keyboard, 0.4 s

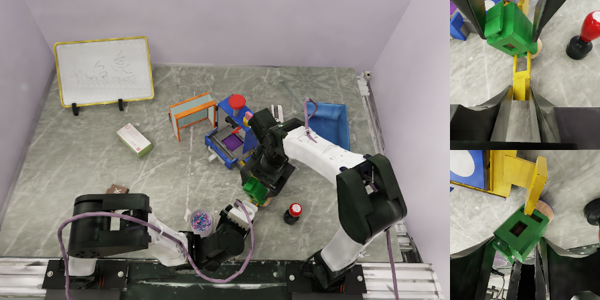R 121 868 403, -8 100 5, 82 9 -56, 62. L 85 898 327, 54 31 78, 82 1 -57, 24. Camera 938, 3 86 52, 100 -4 0

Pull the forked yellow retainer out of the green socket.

R> w1 x29 L> a6 s11 x16
